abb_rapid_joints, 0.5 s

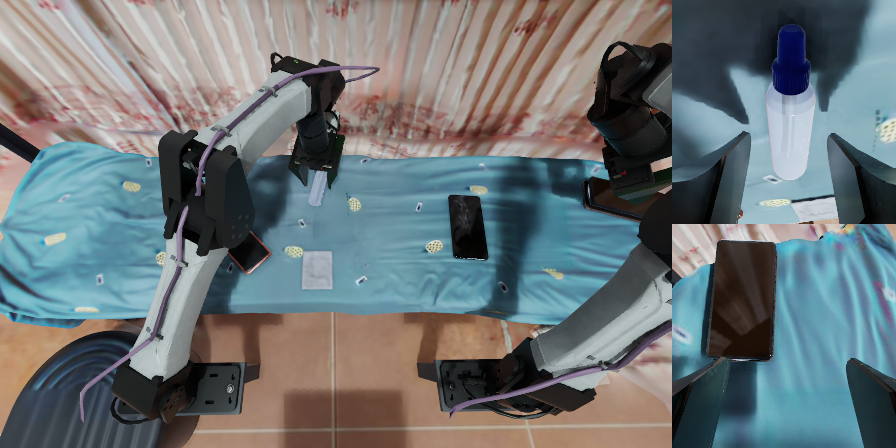R joints -22 120 102 -66 60 82, 342 -557 138, -27 -83 -49, -95 30 2, 86. L joints -27 150 140 -76 3 -14, 425 46 21, 4 -8 -100, -22 -97 7, 56. Camera 56 7 563, 42 0 -91, -1 -100 0
T_ROB_R: MoveAbsJ [-21.7,120.0,102.2,-65.7,60.4,81.7], vmax, fine, tool0;
T_ROB_R: g_MoveTo 85.8;
T_ROB_L: MoveAbsJ [-26.9,150.2,140.2,-75.9,3.0,-14.3], vmax, fine, tool0;
T_ROB_L: g_MoveTo 55.8;

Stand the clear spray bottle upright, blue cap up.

T_ROB_R: g_MoveTo 87.0;
T_ROB_L: MoveAbsJ [-27.1,150.9,139.3,-74.3,2.6,-14.5], vmax, fine, tool0;
T_ROB_L: g_MoveTo 56.1;
